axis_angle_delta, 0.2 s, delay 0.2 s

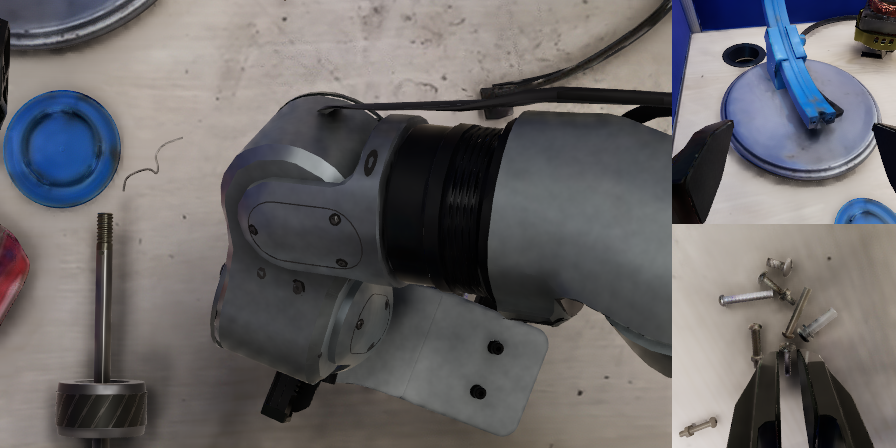R 158 3 12, -7 -20 -98, -94 35 -1, 9. L 286 223 92, 93 -22 -31, -22 -98 2, 82. Camera 172 -2 694, 5 4 -100, 5 -100 -4

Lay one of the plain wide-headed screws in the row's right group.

right position: -0.1 0.1 0.0; rotation: 0.19 0.89 -0.42 0.7; gripper: 0.0
left position: 0.0 0.0 0.0
